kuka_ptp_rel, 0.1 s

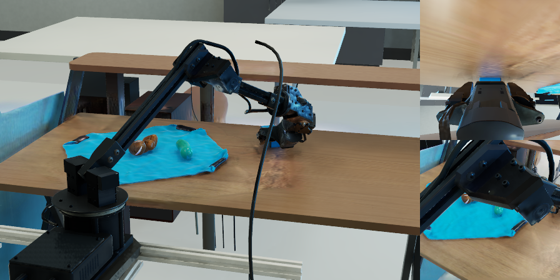R joints -32 53 -28 68 56 78, 499 -168 19, 69 44 -57, -55 84 -1, 50. Camera -774 -407 453, 91 27 -32, 29 -96 0

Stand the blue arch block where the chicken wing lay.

PTP_REL {A1 -0.03, A2 -1.76, A3 0.21, A4 -0.81, A5 0.48, A6 1.96}
GRIP(51.7)
